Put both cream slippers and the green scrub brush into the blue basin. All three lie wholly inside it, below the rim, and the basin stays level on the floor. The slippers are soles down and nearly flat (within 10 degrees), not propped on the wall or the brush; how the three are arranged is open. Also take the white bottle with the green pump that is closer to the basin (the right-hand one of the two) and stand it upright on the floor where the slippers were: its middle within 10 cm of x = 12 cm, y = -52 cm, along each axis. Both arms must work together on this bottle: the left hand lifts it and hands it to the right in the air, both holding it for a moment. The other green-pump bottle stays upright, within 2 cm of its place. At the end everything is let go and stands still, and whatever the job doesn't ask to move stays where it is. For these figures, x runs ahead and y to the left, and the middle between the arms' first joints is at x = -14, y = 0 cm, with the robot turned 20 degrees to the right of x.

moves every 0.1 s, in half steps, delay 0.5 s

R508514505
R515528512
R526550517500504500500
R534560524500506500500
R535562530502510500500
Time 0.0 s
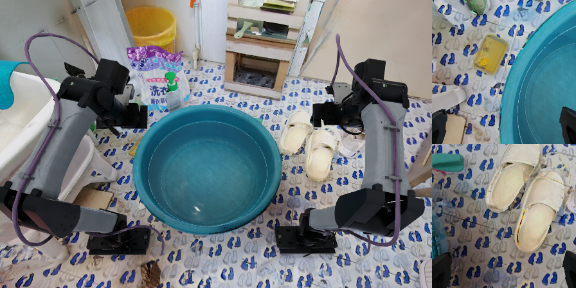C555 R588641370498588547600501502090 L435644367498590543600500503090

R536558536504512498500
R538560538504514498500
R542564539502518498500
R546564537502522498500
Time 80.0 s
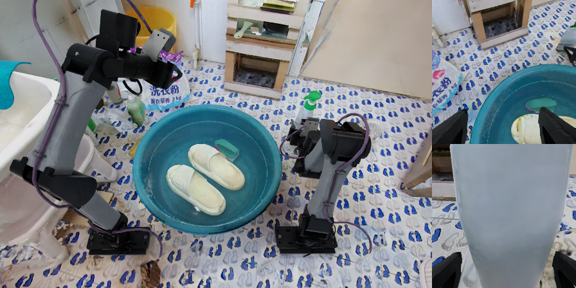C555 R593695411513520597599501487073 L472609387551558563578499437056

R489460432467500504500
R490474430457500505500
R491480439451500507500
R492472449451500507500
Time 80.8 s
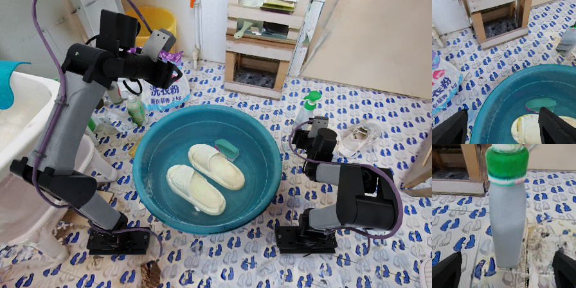C555 R591677393512533594599501487073 L472609387551558563578499437056

R499504488490500501500
R500492496
R500482500
R500478504
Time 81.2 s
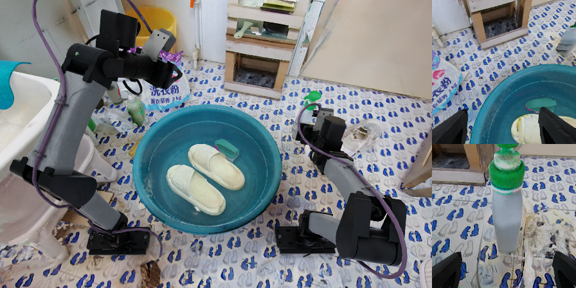C555 R590670389511548587599501487073 L472609387551558563578499437056

R500476504
R500480504
R500490502
hold
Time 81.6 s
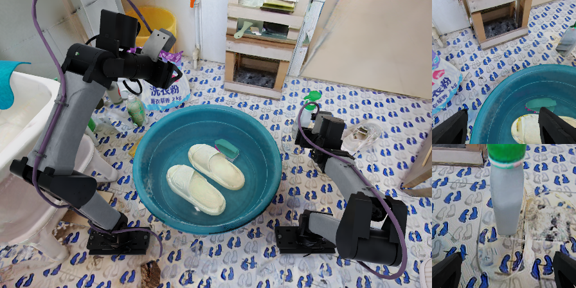C555 R590674386511556582599501486073 L472609387551558563578499437056

hold
hold
hold
hold
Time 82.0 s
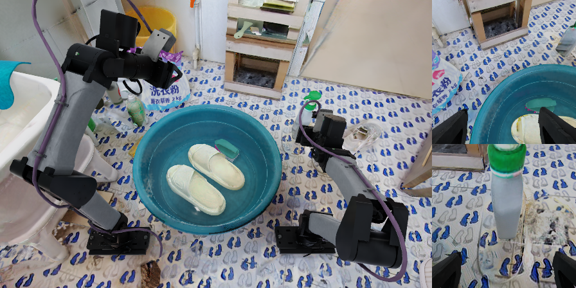C555 R590672387511554584599501487073 L472609387551558563578499437056

hold
hold
hold
hold
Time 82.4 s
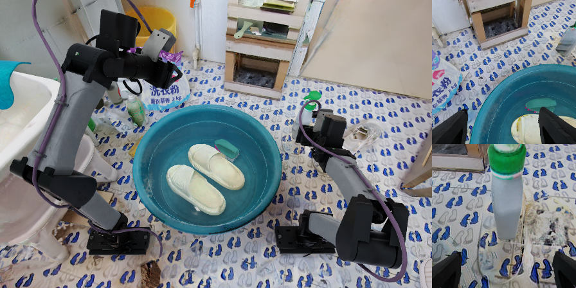C555 R590671387511554584599501487073 L472609387551558563578499437056

hold
hold
hold
hold
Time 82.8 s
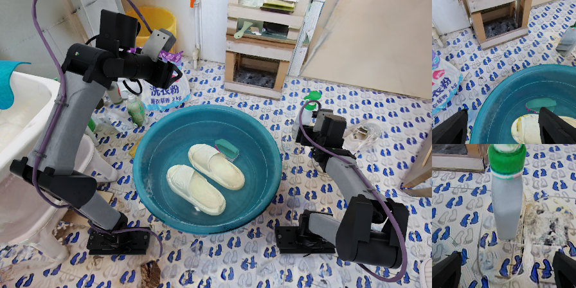C555 R590671387511554584599501487073 L472609387551558563578499437056

done
